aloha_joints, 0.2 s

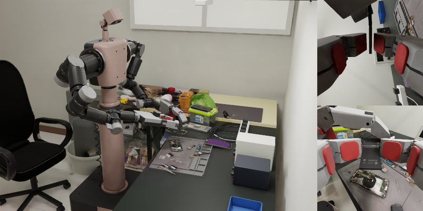R joints -42 46 -3 -91 89 -14 -31, 480 -79 156, 62 72 -31, 76 -65 0, 4. L joints -76 -119 125 -66 29 -16 100, 533 -84 155, 74 -67 1, 10 10 -99, 13. Camera 945 -1681 868, -32 88 -34, 94 34 0
[-1.320, -2.068, 2.186, -1.160, 0.510, -0.286, 1.744, 0.12, -0.725, 0.800, -0.056, -1.590, 1.547, -0.238, -0.537, 0.04]

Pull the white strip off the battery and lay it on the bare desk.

[-1.319, -2.065, 2.187, -1.164, 0.509, -0.283, 1.741, 0.10, -0.727, 0.799, -0.056, -1.591, 1.550, -0.241, -0.537, 0.00]
